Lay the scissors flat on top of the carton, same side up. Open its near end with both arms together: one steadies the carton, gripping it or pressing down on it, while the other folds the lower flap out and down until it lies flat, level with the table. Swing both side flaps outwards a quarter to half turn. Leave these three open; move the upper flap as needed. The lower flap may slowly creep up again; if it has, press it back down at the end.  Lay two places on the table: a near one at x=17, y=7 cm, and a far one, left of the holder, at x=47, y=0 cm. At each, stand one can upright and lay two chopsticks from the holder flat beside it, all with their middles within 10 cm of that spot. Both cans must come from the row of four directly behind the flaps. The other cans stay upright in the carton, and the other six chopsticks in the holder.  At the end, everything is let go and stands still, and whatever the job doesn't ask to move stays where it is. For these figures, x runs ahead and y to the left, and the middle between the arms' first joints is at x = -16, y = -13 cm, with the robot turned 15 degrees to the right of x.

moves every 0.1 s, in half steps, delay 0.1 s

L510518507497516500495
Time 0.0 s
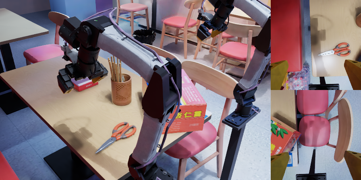C531 R586611558473590533576499565094 L455609439470589535576499565095

L521534516494530500495
L531548523492544500500
L536546529493552501500
L536540529496556504494
L536540529496558504494
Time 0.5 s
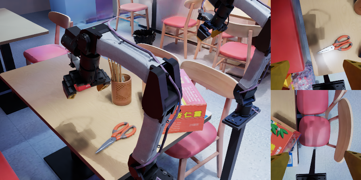C531 R586611558473590533576499565094 L458618441479592534586501550089

L538542530497558503500
L538542530497558503500
L538542530496558501494
L538544530496560501494
L538546530494560500500
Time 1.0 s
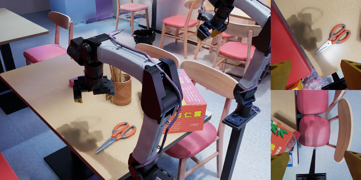C531 R586611558473590533576499565094 L464628446490594534598503519081

L538554530493558498500
L538554530493558498493
L539554529494558497493
L539552529494558497500
L539554526493558496500
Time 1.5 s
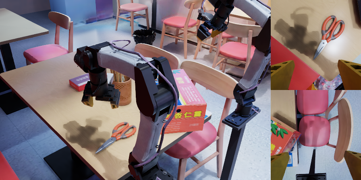C531 R586611558473590533576499565094 L470638451501596530599504485073

L540558528493558496494
L541562525493556496494
L539572523493554496500
L536574520493550496500
L529562516496540496500
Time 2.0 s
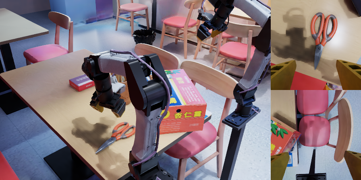C531 R586611558473590533576499565094 L475651456510597522588501453067

L520554512499528496500
L514546506500518497500
L511544503501512496500
L513540502500508494500
L511532503500508494500
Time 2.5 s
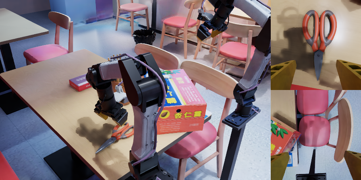C531 R586611558473590533576499565094 L477661457513597518581500442067

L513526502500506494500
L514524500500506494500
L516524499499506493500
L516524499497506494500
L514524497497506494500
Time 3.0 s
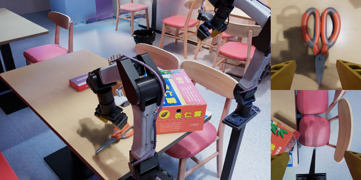C531 R586611558473590533576499565094 L477666458512597519581502441067

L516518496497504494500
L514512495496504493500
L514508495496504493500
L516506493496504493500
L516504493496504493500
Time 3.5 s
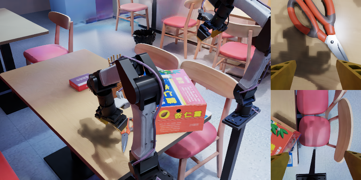C531 R586611558473590533576499565094 L477668459512597519580502440067

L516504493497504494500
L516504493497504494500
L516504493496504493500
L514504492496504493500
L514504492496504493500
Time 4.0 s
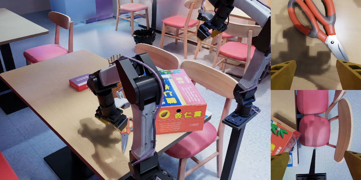C531 R586611558473590533576499565094 L477668459512597519580502440067

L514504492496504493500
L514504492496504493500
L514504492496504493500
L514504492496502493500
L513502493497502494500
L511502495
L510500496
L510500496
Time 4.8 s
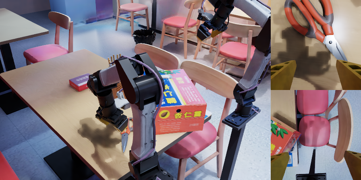C531 R586611558473590533576499565094 L478668458514597518579500439067

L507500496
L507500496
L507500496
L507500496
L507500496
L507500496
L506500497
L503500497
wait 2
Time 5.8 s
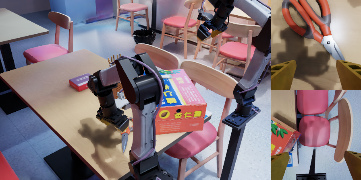C531 R586611558473590533576499565094 L479669458515597518579499439067

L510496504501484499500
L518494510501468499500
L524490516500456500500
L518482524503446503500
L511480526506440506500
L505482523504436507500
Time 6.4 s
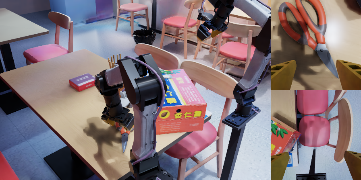C531 R586611558473590533576499565094 L485668459515597518588495452067

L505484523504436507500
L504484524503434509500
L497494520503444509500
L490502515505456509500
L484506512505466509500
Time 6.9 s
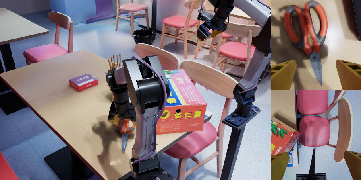C531 R586611558473590533576499565094 L490668462509598520598495481067

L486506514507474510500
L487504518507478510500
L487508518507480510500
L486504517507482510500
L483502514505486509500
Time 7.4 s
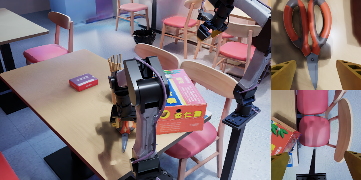C531 R586611558473590533576499565094 L491671462506598520600495492067

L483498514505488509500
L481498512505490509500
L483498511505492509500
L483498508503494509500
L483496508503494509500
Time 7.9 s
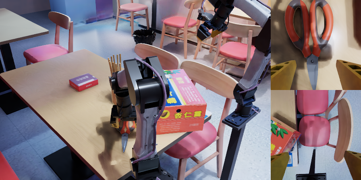C531 R586611558473590533576499565094 L491671462506598521600495495067

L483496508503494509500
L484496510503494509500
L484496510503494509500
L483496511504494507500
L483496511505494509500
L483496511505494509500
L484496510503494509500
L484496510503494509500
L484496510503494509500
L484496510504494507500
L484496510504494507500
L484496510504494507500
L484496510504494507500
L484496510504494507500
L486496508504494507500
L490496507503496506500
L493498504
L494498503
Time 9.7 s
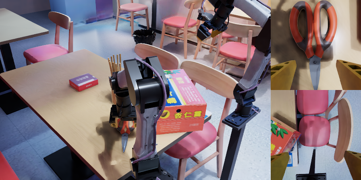C531 R586611558473590533576499565094 L490671463503598522600498497067

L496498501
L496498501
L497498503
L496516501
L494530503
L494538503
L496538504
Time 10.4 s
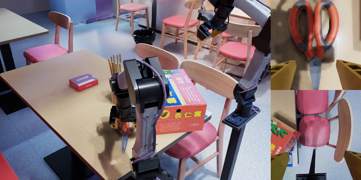C531 R586611558473590533576499565094 L490674463502598522600498497067

L496530507
L496524507
L496518507
L494516506
L496518504
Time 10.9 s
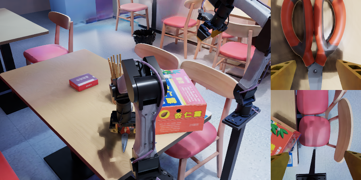C531 R586611558473590533576499565094 L489679463502597522600498497067

L496522501
L497520500
L497512500
L497506503
L499506499
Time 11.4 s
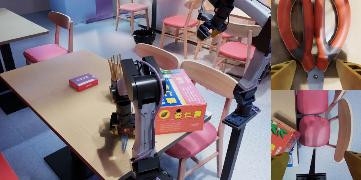C531 R586611558473590533576499565094 L489681464502597523600499497067

L499506499
L497506497
L497506497
L497506497
L500506497
L500506497
L500506497
L499506496
L499506496
L500506497
L500506497
L500506497
L499506496
L501506496
L501506496
L501506496
L500506494
L500506494
L501506496
L501506496
L501506496
L500506494
L500506494
L501506496
L501506496497500500460
L501506496497500500460
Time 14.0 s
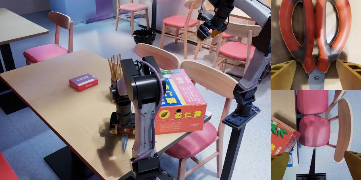C531 R586611558473590533576499565094 L489681464501597524600500498060

L503502494497500500460
L502500493497500500460
L502502493496500499460
L502502493
L502502493
L503502494
L503502494
L503502494
L502502493
L502502493
L502502493
L503502494
L503500494
L503452494
L504404496
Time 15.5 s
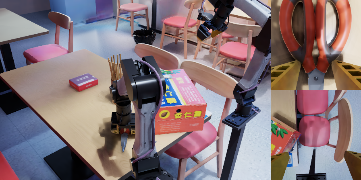C531 R586611558473590533576499565094 L489681464501597524600500498053

L511360506
L517330523507500502490
L526324527510500502490
L534334518
L539342512
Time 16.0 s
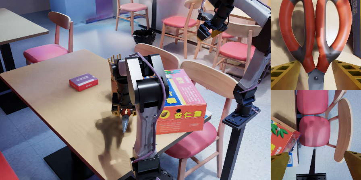C531 R586611558473590533576499565094 L491657469501597523600500497053

L542342512
L551378521
L558418525496496499490
L563446528493496498490
L543460519496496499490
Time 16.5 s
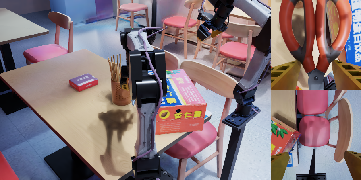C531 R586611558473590533576499565094 L501634476502597523600499495052

L543466531503494500490
L549474539507494502490
L558478555507494502490
L551478550508496500490
L549478550510494499490
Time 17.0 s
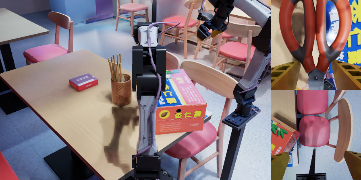C531 R586611558473590533576499565094 L512633483502598517600499494052

L548474553511494500490
L560474562513496502490
L551476550511498500490
L551484548511496500490
L549486550510494499490
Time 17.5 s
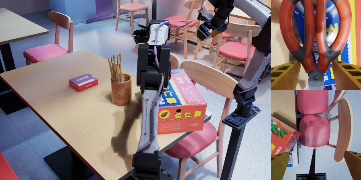C531 R586611558473590533576499565094 L523635493502598518600499494052

L551488556511496500490
L540504542511496500490
L524514522508496500490
L507516513511496500490
L501506516513496499490
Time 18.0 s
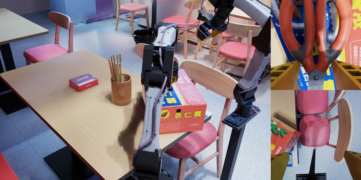C531 R586611558473590533576499565094 L531640498501599516600499495052

L501496518516498499490
L504482521520498498490
L501484516517498497490
L503478511516498499490
L501480510514500497490
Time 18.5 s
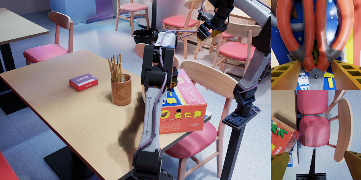C531 R586611558473590533576499565094 L531646499501599516600500496052

L501486510513500499490
L503492509513500499490
L503494509511500500490
L503494509508500500490
L501494510508500500490
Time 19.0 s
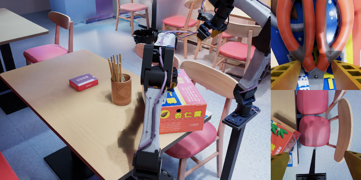C531 R586611558473590533576499565094 L531646499501598519600499496052

L503494509507500499490
L503494509507500499490
L501494507506500500490
L501494507506500500490
L501494507506500500490
L501494507506500500490
L501490507506500500490
L501486507506500500490
L501484507506500500490
L501484507506500500490
L501484507506500500519
L501484507506500500519
L501484507506500500517
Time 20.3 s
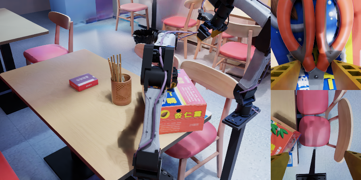C531 R586611558473590533576499565094 L531646499501598519600499496069

L501484507506500500500
L501486507
L501490504
L497464494501498499500
L492438486
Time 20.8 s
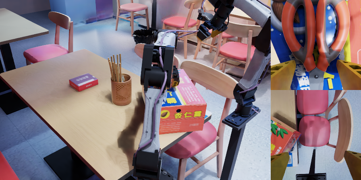C531 R586611558473590533576499565094 L531645500501598521600500496069

L488416479499496499500
R479512484497492497484 L470444451490494498489
R460522467496484493484 L455480424483492497489
R443532452493478490491 L442508403477488497493
R458528465493486490500 L453500420485490495500
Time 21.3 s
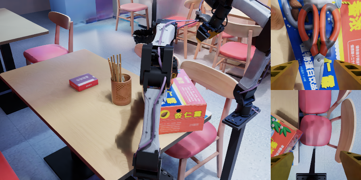C531 R580613554472591529569498572079 L526636494500598519600500499059

R460528470493488490484 L459488428492492494488
R457534467492488489484 L462490429493492493488
R447540457490482487491 L452500416489490491493
R458534465493488490500 L462496434493494493500
R461532468493488490483 L463496433493494493488
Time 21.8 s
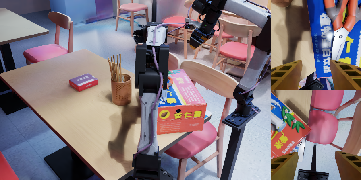C531 R571618546474594522560498580063 L517635483500599514600499507047

R457532467493488490484 L466500427492496491488
R446538458492482489492 L456504414489494491493
R457532467493486490500 L466500430490496493500
R460536470495488491484 L473516434490496493484
R461540468495488491483 L476538434489496491484
